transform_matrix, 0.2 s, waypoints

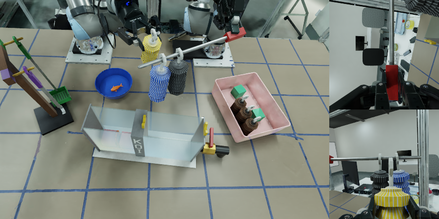R 433 -3 423, 88 48 -4, 48 -88 -5, 52. L 459 214 494, 94 10 -34, -33 -11 -94, 20. Camera 874 6 796, -50 7 -87, 2 100 7
right matrix: 0.061 0.478 0.876 0.433 -0.028 -0.876 0.481 -0.003 0.998 -0.054 -0.040 0.423; gripper: 0.052
left matrix: 0.132 -0.327 0.936 0.459 -0.989 -0.108 0.101 0.214 0.068 -0.939 -0.337 0.494; gripper: 0.020

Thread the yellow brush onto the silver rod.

right matrix: -0.230 0.359 0.905 0.434 -0.131 -0.933 0.336 -0.088 0.964 -0.041 0.261 0.509; gripper: 0.012
left matrix: 0.128 -0.319 0.939 0.459 -0.989 -0.108 0.098 0.215 0.070 -0.942 -0.329 0.494; gripper: 0.000
